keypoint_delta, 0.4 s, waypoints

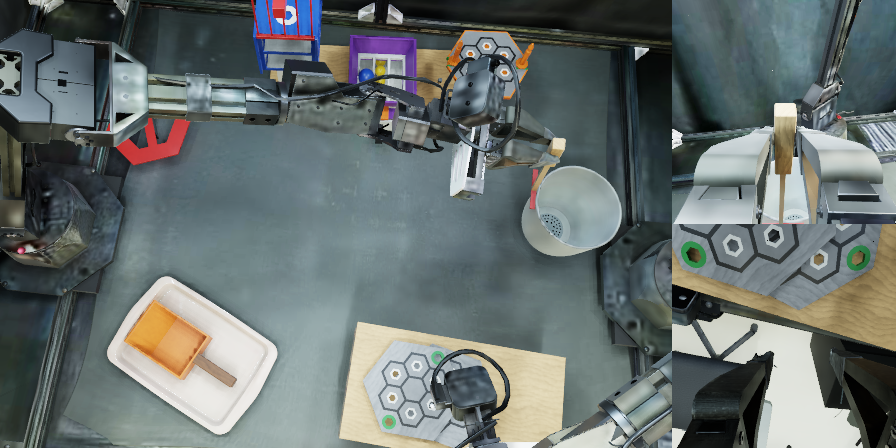R 170 776 -75, 0 100 0, 98 0 18, 42. L 258 641 289, 98 11 -16, -17 8 -98, 13. Camera 916, 1 96 30, 100 -1 0

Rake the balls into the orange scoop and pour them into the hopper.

R499501500497500499506499501 L532548522498460490497466463
